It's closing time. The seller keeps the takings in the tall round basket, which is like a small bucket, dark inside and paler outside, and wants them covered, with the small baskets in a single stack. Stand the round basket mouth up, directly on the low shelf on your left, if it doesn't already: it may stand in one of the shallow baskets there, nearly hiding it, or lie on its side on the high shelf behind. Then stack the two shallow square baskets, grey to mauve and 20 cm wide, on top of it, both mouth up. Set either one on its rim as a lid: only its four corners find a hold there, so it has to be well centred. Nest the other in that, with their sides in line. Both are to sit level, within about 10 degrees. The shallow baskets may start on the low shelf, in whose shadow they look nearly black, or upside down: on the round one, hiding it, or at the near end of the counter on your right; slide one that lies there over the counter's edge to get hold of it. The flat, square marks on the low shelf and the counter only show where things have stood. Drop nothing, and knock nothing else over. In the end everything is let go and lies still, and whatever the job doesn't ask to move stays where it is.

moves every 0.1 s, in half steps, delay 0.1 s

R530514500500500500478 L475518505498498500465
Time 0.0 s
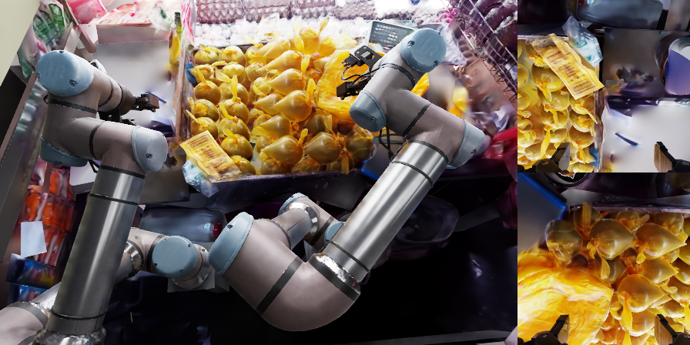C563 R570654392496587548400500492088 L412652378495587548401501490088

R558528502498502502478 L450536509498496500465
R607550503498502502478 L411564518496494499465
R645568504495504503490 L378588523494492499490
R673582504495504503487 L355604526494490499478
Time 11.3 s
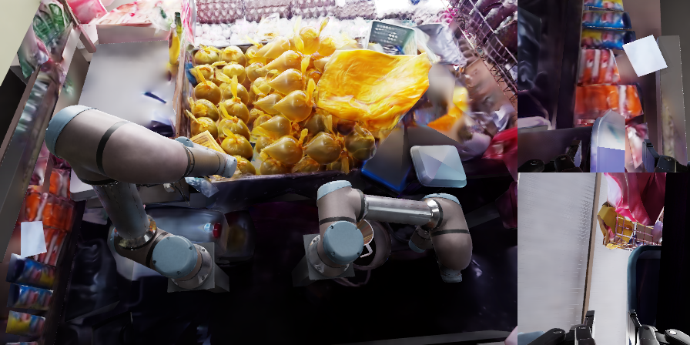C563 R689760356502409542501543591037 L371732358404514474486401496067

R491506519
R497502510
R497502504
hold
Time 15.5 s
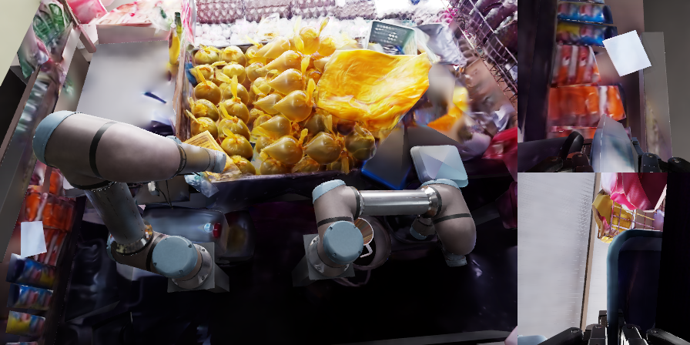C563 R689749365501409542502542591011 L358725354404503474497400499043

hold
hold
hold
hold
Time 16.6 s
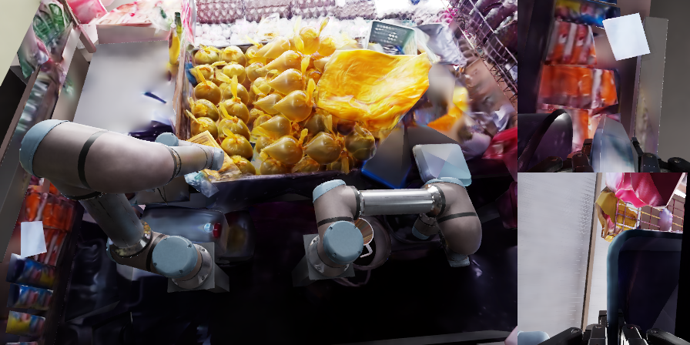C563 R689740363499409541502541591011 L354716362401502488500402481042

R470282457516490472490 L463430638613570500490
R455266463517486468490 L472440642620574493490
R434262479514482472490 L490454642622576481490
R416262492512480475490 L505462640621578472490
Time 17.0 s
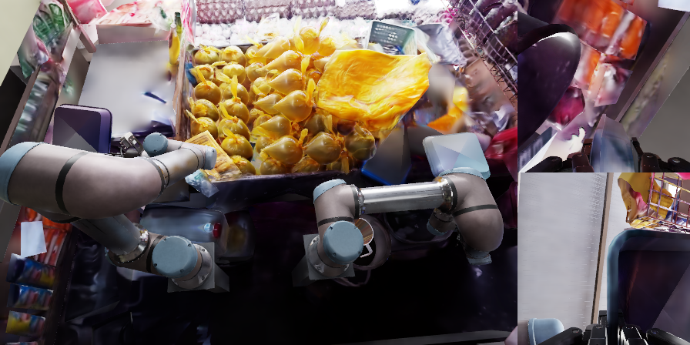C563 R685714358487407535503535594011 L349708378402500517489421440042

R397270512506476483490 L521476638621582458490
R381276528504474488490 L538486636618584448490
R366288546498470498490 L554496623612582437490
R354300560495468503490 L565504612605580430490
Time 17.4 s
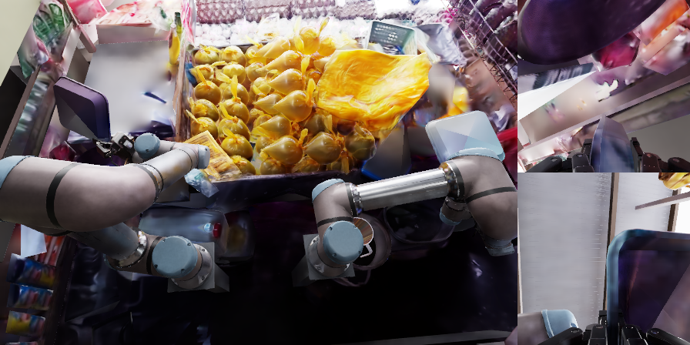C563 R673687360478407531495532594011 L352705395413498550455463419042

R342314575490464511490 L576510595596576420490
R333326586485462518490 L583514584590574416490
R323342595481460524490 L589518569584570407490
R317354600478458529490 L593522557576568402490
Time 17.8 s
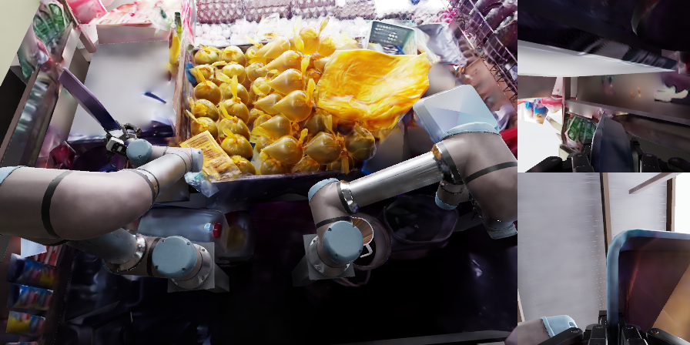C563 R652663371479408532477536590011 L362706408436498577425520437042

R308370604473454535490 L595526542569566397490
R301382608468452540490 L595528529562562391490
R295398611464448543490 L591530515554558386490
R289412610459444547490 L586532504549554384490
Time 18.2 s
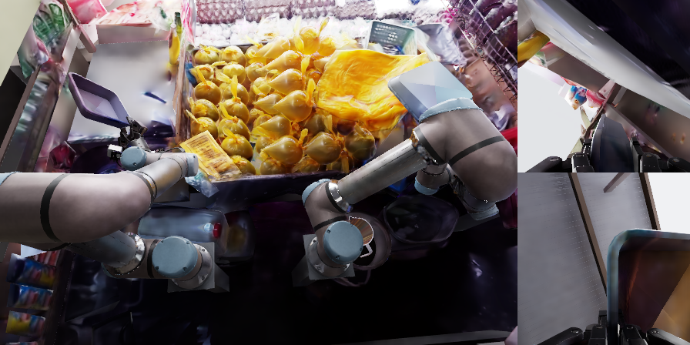C563 R632650383486409538457541581011 L372708412455498589429561466042

R283430609455440550490 L580532493540548384490
R277444606450436552490 L575532486534544386490
R274462600448434553490 L569530481527540393490
R273476594446432555490 L566528479520538402490
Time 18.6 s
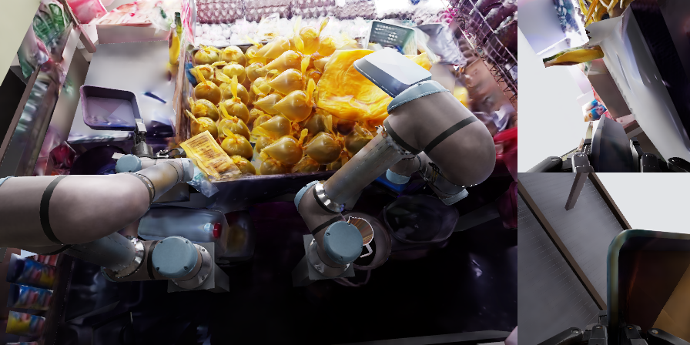C563 R606642396493415553431542559011 L381712412474499596462592491042

R302490575451438548490 L567524483513536419490
R328498561456446540490 L571520486507536434490
R382502538468462528490 L556514490504526456490
R424502522479476517490 L539510493502518472490
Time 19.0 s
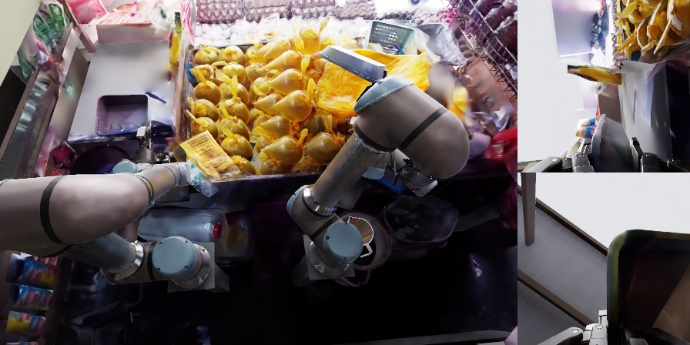C563 R583641405494426567412536531011 L389714410489500599494600499042

R458500510489488509490 L523506495500510484490
R479498505495494503490 L510504497501506492490
R490498503 L505504497
R494498501
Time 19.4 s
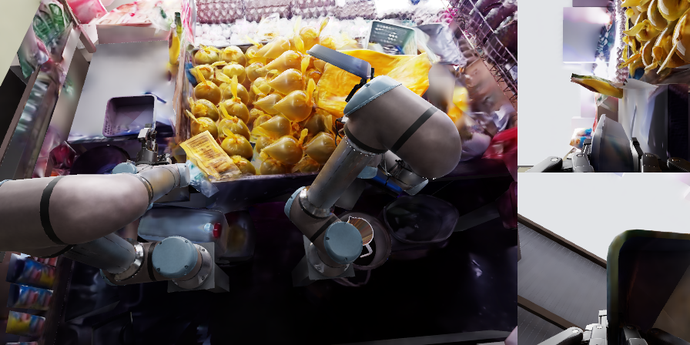C563 R579641407493429570409533525011 L392715409493500600500600500042

R496498499
hold
hold
hold
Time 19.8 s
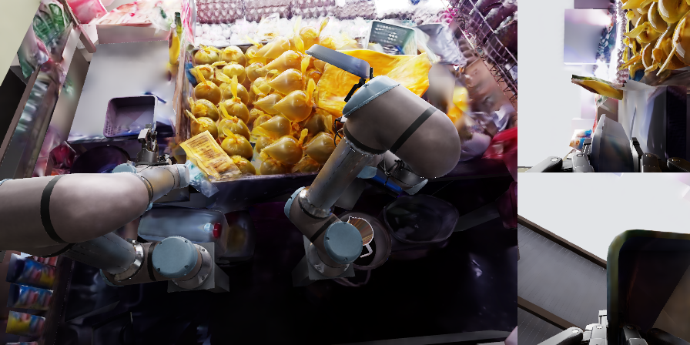C563 R578641407493429570409533524011 L392715409493500600500600500042

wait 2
R494496511491498509490 L499510506
R485494520481494518490 L499522510
R470490538468488530490 L498540516502498500490
R455488550454484540490 L495554520504500501490
R442490556445482545490 L498554516
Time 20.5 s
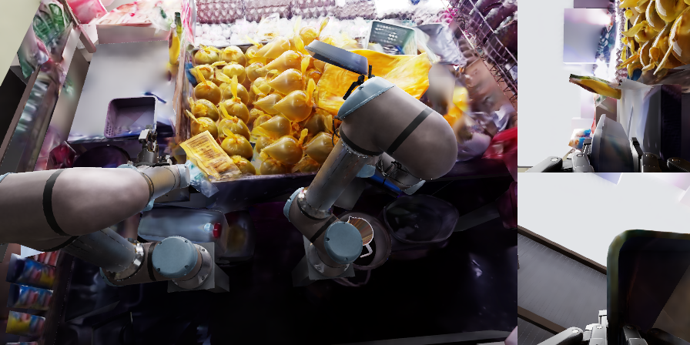C563 R576640410496435576406528519011 L392718410493500600500600500042

R433494559439482548490 L499550510
R428502557435482545490 L499540504
R424510552433484545490 L500530502
R423520544432486539490 L500520500
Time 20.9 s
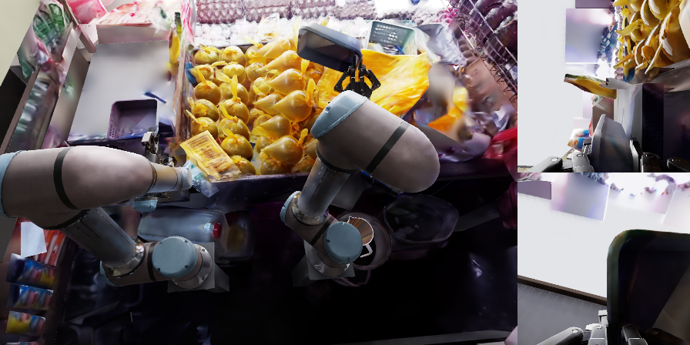C563 R568638417501456590401512507011 L392724412493498600500600502042

R424528538433486535490 L500512500
R425538532431488531490 L500506500500500500518
R428546526432488527490 L500504500500500500518
R430552521432488523490 L500502500500500500518
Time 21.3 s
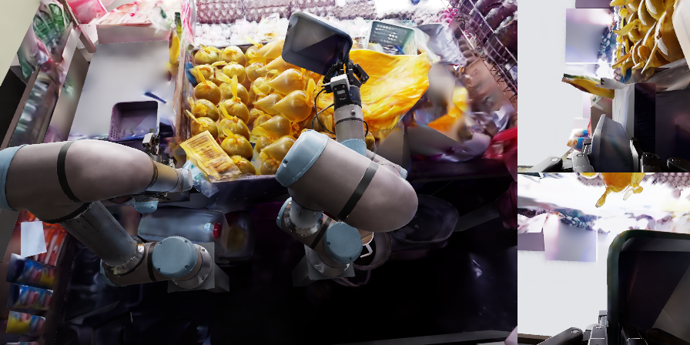C563 R560641422500483598400498500011 L391726412493498600500600502042

R431556515431488519490 L500500500500500500518
R434560509429488514490 L502500486500500500515
R435562503430488512490 L504500470
R434566493426486510490 L506498444
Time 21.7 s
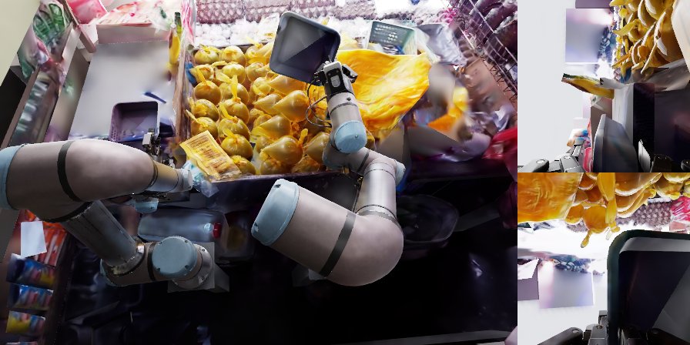C563 R552648424496511599401490497011 L392726411493499600500600501060

R435568487426486508490 L507496424
R437570477422482507490 L494500414488500498500
R438570469420480507490 L482506411476500497500
R439570459418478507490 L470506423460498494500
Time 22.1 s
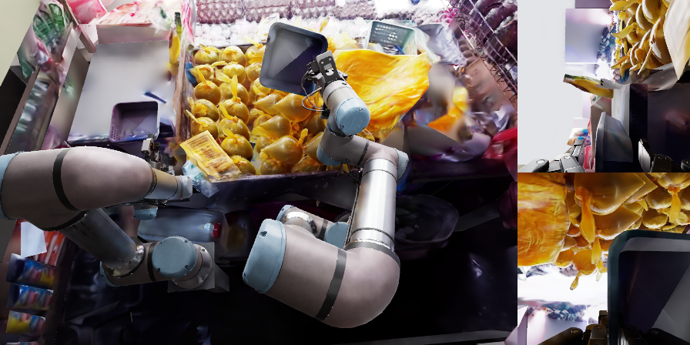C563 R544657422488545588401484494011 L391726401493503600500600497060

R438570453418476507490 L464502436450496493500
R441568445418476507490 L464492457445496490477
R442566439418474507490 L464482471441494490477
R444564436418472509490 L466470485437494489477
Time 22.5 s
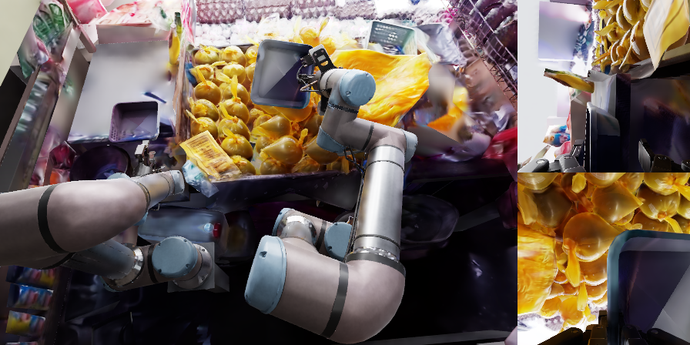C563 R537665417478571567403479491011 L387726395492525597504597475054

R447562434418472511490 L468462496433494489490
R449558432417472513490 L471456502429494490490
R451554431419472515490 L475454507427494490500
R453550429419472517490 L477456509424494491500
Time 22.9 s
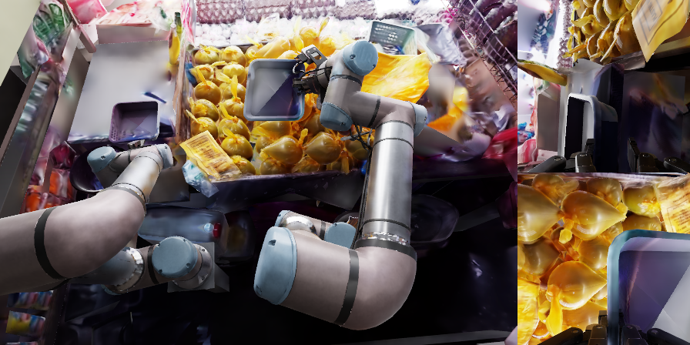C563 R531673409468588536405470489011 L383722396491552585509586449037

R453546429419472517490 L479462509422496491500
R460538438429474516490 L481468507420498491500
R467530447438478514490 L481472507420498491500
R477520462456484510490 L482474510420500491500
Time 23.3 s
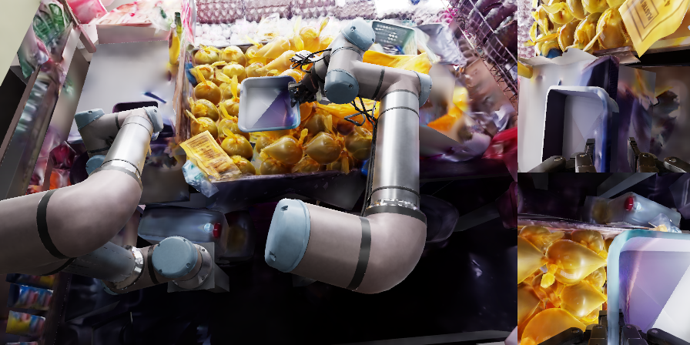C563 R526677402461592508408461489011 L381719397492574567513567427037

R485512476473490506490 L482476512420500493500
R492508487485494504490 L486478516430502494500
R495504493492498501490 L490478517440502498500
R498504498 L492482513458502498500
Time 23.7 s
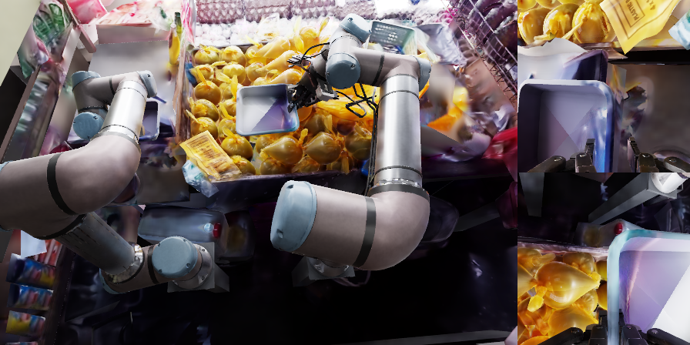C563 R524678399458591497410458490011 L379717398495591541514541410037

L497488510474502500500
L499492506486502500500
L500494502492502499500
L500496502
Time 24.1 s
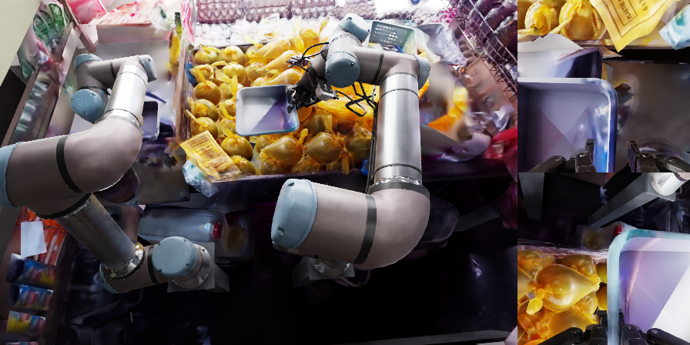C563 R524679399458591495410458490011 L378716399495595530513531406037

hold
hold
hold
hold
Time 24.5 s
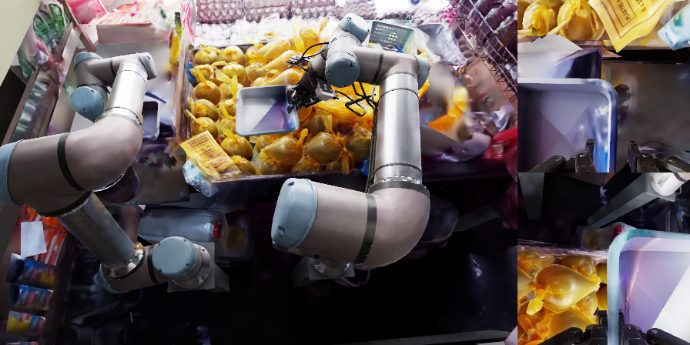C563 R524679399458591495410458490011 L378715400496595529513530405037

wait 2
L500510502
L499520506
L499536510504502501500
L500550514
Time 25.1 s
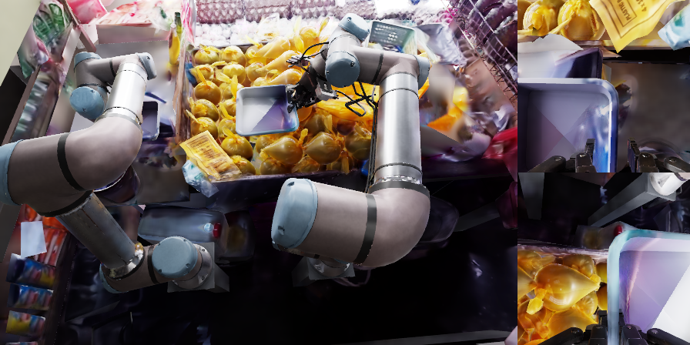C563 R524679399458591495410458490011 L378717400496595530513530406037

L499560518
L499566520
L498560518502502500500
L500554516
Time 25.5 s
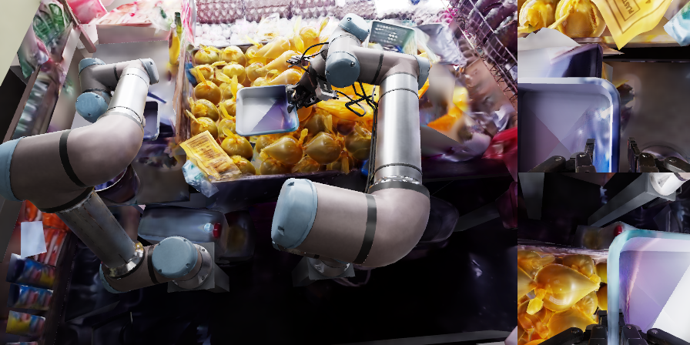C563 R524679399458591495410458490011 L378723402496595531512531406037

L501538510502502500463
L501524506502502500463
L500514502500502500463
L500508500
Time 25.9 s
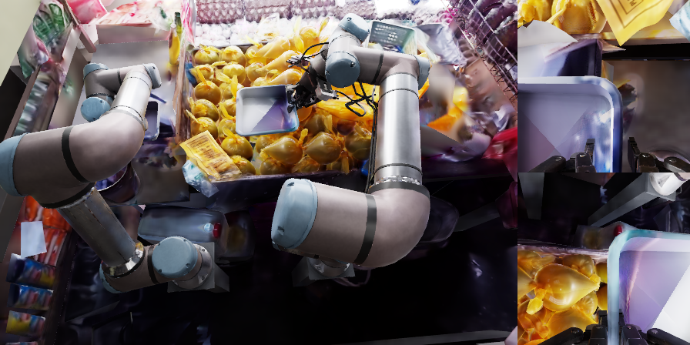C563 R524679399458591495410458490011 L378727404496595532512532406018

L500506500500500500476
L500504500500500500489
L500502500500500500489
L500502500500500500489
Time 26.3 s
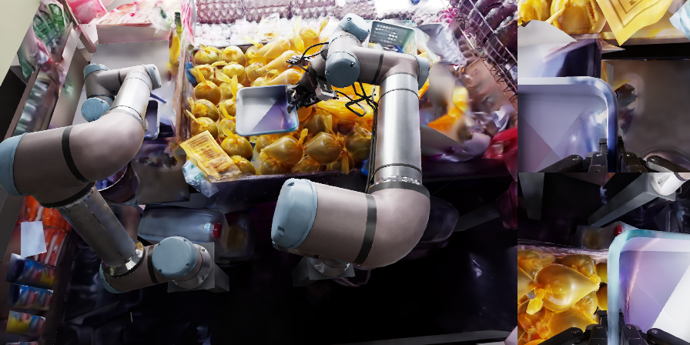C563 R524679399458591495410458490011 L378728404496595532511532406011

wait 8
L501486496
L501472494
L479458465
L456446439502500500490
L423446402504502501490
L398452375506502501490
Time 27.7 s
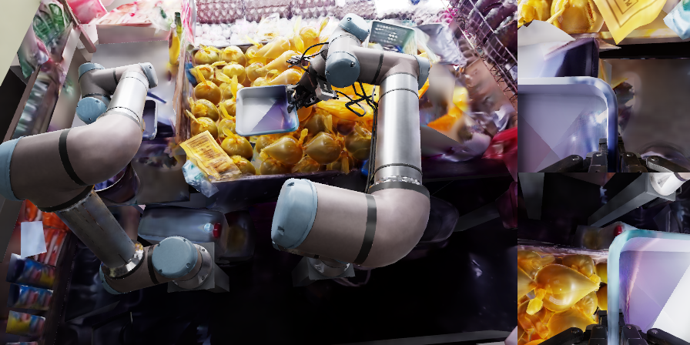C563 R524679399458591495410458490011 L374723399496595532511532406011

L385466357506502501490
L380476350506502501490
L383490352
L387502357
